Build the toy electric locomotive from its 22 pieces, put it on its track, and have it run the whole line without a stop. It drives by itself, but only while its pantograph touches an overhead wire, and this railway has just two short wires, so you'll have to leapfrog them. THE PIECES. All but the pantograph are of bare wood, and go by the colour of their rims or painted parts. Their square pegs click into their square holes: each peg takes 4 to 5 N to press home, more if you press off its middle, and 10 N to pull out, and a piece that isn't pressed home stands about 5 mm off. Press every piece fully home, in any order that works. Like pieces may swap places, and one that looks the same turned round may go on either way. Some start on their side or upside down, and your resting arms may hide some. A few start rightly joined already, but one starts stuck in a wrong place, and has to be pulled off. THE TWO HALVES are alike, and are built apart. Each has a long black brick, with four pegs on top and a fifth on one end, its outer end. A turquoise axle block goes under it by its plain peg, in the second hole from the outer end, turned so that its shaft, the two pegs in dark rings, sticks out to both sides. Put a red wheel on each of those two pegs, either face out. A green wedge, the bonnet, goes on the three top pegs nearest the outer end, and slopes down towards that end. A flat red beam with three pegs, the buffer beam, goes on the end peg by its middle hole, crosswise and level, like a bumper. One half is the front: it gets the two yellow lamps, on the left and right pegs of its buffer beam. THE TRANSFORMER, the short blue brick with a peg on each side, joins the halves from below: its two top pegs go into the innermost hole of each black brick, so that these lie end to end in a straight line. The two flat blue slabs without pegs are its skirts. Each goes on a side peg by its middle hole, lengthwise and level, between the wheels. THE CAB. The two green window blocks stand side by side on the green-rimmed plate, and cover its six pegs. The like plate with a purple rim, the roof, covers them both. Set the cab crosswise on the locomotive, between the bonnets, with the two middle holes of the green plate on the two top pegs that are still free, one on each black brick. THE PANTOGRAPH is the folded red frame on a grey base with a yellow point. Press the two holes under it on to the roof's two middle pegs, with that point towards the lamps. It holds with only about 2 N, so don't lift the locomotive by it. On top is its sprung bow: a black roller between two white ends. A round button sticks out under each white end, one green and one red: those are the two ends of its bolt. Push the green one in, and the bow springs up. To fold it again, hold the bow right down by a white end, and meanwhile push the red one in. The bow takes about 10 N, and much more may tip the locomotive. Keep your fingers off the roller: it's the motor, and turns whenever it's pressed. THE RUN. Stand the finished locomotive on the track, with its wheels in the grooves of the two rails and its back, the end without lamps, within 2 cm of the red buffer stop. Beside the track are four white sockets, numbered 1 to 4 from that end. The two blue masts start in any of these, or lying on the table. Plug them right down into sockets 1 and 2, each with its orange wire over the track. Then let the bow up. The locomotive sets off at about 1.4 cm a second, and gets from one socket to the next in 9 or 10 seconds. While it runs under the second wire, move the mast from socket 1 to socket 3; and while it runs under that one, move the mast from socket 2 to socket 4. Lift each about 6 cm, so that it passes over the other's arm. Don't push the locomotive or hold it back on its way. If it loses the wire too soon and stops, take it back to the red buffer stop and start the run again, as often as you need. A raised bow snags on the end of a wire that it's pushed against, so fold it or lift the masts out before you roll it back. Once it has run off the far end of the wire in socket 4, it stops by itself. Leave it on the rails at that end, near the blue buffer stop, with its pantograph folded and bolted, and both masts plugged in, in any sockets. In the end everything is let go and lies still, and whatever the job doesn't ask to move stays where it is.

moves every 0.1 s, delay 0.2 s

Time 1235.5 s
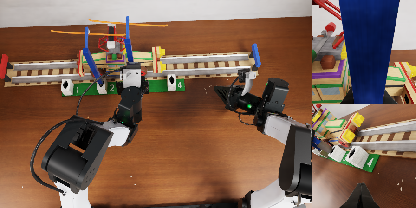C569 R550700346425532558563562547000 L481690363497513599600500503016

L499556487487502506490
L499568485484502507490
L498581484480502509490
L494570484482500509490
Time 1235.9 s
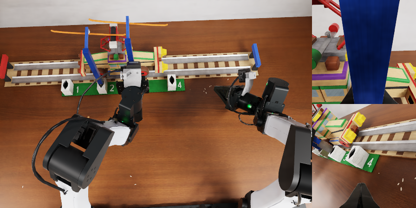C569 R550700346425532558563562547000 L482691364498512599600500502016

L495561485485500506490
L495554487489498502490
L495550486489499507490
L495546486489501511490
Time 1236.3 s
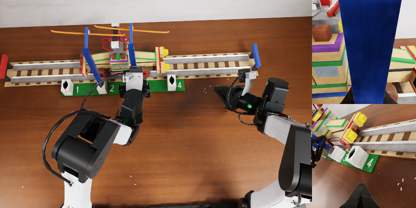C569 R550700346425532558563562547000 L483700364500517599600500500016

L495544487489501509525
L495541488489500506525
L496534490491499504518
L498514495496499501500
